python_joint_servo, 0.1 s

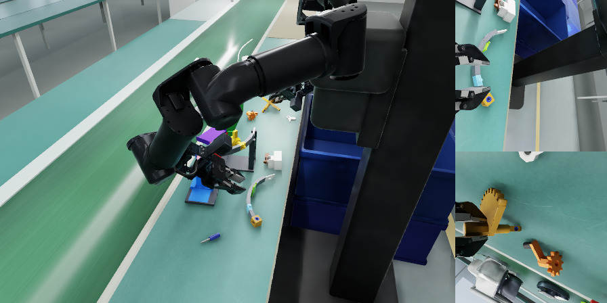R joints 99 -104 -15 -120 -11 57 -49, 227 -499 64, 76 -23 -62, 65 36 67, 20. L joints -81 40 -141 -65 7 -77 -41, 220 237 130, -72 -34 -61, -27 94 -21, 33. Camera 52 989 788, 21 -79 -57, -97 -26 0
right.servo_j([1.732, -1.810, -0.261, -2.090, -0.193, 0.996, -0.858])
right.gripper.move(0.020)
left.servo_j([-1.412, 0.696, -2.455, -1.140, 0.128, -1.350, -0.722])
left.gripper.move(0.033)

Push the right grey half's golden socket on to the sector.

right.gripper.move(0.008)
left.servo_j([-1.350, 0.577, -2.328, -1.077, -0.032, -1.460, -0.739])
